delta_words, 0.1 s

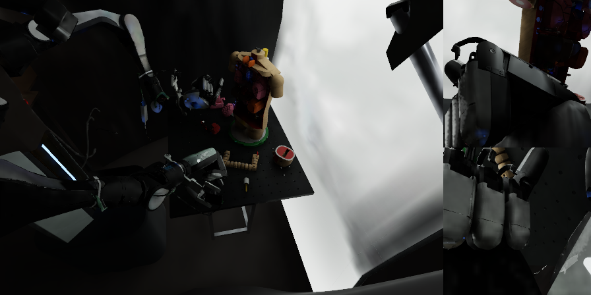R -26 575 331, 1 100 0, -42 0 -91, 35, tips 51 109 75, 54 49 79, 28 80 14, 41 79 -2, 54 79 -14. L -39 491 767, 70 12 70, 71 -26 -66, 53, tips 37 -114 76, 38 -35 79, 23 -73 15, 37 -72 0, 52 -72 -12. Camera 630, -1 76 65, 100 2 0

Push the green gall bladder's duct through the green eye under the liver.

R left 3 down 28 near 1 tipaway 0 close 3t500500500i500501500 L tipaway 0 open 4t500501500i500500500l500500500
